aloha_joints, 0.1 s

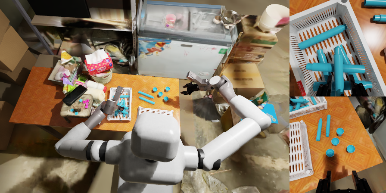R joints 105 53 -132 -77 67 3 46, 510 -217 181, 20 63 -75, 95 -31 0, 45. L joints -9 51 31 -116 -90 59 47, 394 237 56, 40 -12 -91, -28 -96 0, 36. Camera -125 30 1257, 46 2 -89, 7 -100 1
[-0.160, 0.893, 0.539, -2.021, -1.564, 1.036, 0.826, 0.51, 1.828, 0.933, -2.300, -1.350, 1.172, 0.053, 0.810, 0.65]

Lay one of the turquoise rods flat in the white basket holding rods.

[-0.208, 0.923, 0.601, -1.999, -1.572, 1.010, 0.804, 0.51, 1.828, 0.933, -2.300, -1.350, 1.172, 0.053, 0.810, 0.65]
